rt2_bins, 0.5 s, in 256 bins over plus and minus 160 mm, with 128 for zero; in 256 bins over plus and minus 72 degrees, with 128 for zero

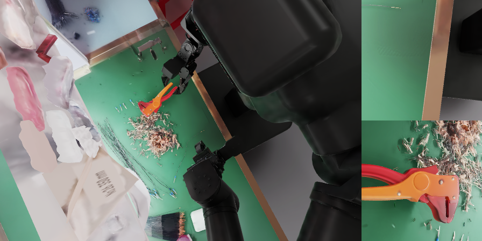R 160 -152 50, 51 19 -84, 35 -93 1, 40. L 151 153 103, -21 -2 -98, -12 99 0, 69. Camera 234 77 1001, -5 -10 -99, -89 46 0

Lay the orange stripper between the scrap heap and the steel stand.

0 119 115 110 129 127 101 202 128 128 128 128 128 128 66
